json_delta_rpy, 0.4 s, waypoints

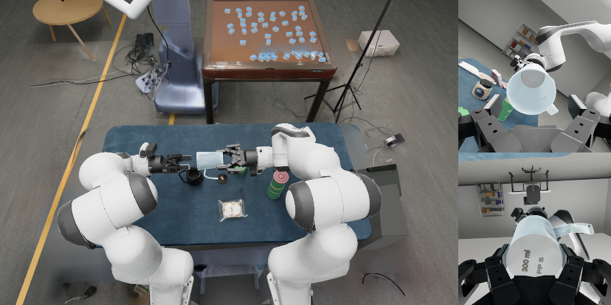R 408 37 326, -4 100 0, -100 -4 4, 62. L 398 160 329, 5 -100 0, -81 -4 59, 85. Camera -159 11 1263, 54 -1 -84, -2 -100 0

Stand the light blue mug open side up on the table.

{"right": {"position": {"x": -1.2, "y": 1.0, "z": 2.8}, "rotation": {"roll": 0.2, "pitch": -0.2, "yaw": 0.1}, "grip": 0.27}, "left": {"position": {"x": 6.5, "y": -38.2, "z": 0.4}}}
